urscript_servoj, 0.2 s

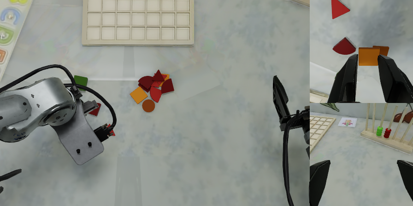R joints 5 -16 -24 -34 17 34 30, 275 -232 110, 93 19 -32, 20 -98 -1, 82. L joints -98 74 -112 -26 5 6 -58, 207 157 40, -4 3 -100, -54 84 5, 23. Camera 151 5 686, 13 1 -99, 3 -100 0
servoj([0.0910, -0.2829, -0.4220, -0.5850, 0.3015, 0.5927, 0.5193]) # right
rq_move(0) # right
servoj([-1.7182, 1.2866, -1.9603, -0.4451, 0.0911, 0.0968, -1.0048]) # left
rq_move(182) # left

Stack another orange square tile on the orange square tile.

servoj([-1.7236, 1.3252, -1.9790, -0.4258, 0.1263, 0.0031, -0.9980]) # left
rq_move(216) # left
